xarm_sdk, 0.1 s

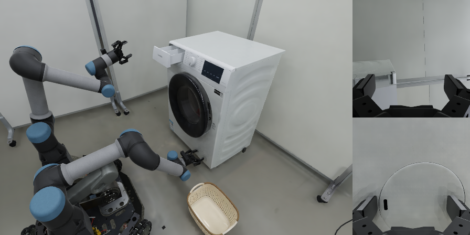R 919 -159 98, 100 -9 1, -9 -100 0, 85. L 661 369 838, 96 16 21, -21 -4 98, 84. Camera 233 -835 1245, 44 64 -63, 83 -56 0
right.set_servo_cartesian([918.9, -159.3, 98.0, 17.1, -89.7, 158.0])
right.set_gripper_position(846)
left.set_servo_cartesian([661.3, 369.2, 837.7, 77.9, -0.4, 99.7])
left.set_gripper_position(839)

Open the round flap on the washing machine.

right.set_servo_cartesian([920.7, -156.9, 92.2, 71.8, -89.8, 103.2])
right.set_gripper_position(848)
left.set_servo_cartesian([626.7, 419.4, 854.4, 77.8, -0.2, 102.7])
left.set_gripper_position(840)
